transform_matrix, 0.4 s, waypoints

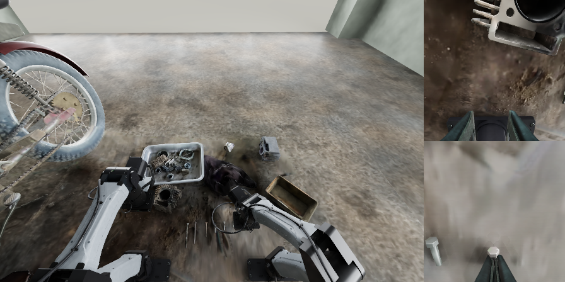R 154 -151 16, -1 1 -100, 0 -100 -1, 4. L 184 248 161, -1 0 -100, 0 -100 0, 26. Camera -46 -13 825, 66 0 -75, 0 -100 0
right matrix: 1.000 -0.003 -0.011 0.154 -0.003 -1.000 0.009 -0.151 -0.011 -0.009 -1.000 0.016; gripper: 0.004
left matrix: 1.000 -0.003 -0.015 0.184 -0.002 -1.000 0.003 0.248 -0.015 -0.002 -1.000 0.161; gripper: 0.026

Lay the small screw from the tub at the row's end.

right matrix: 0.999 -0.010 0.043 0.163 -0.012 -0.999 0.039 -0.148 0.042 -0.039 -0.998 0.028; gripper: 0.000
left gripper: 0.028
